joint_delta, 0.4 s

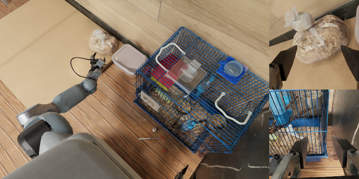R joints -139 70 34 139 15 5 12, 249 -252 359, 91 0 -42, 0 -100 0, 41. L joints 79 -51 -27 -75 -15 2 -30, 461 623 200, 78 55 -28, 31 -74 -60, 70. Camera 133 -1 1197, 27 24 -93, 66 -75 0

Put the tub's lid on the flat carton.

R500500500500500500500499 L477456654571741549347488
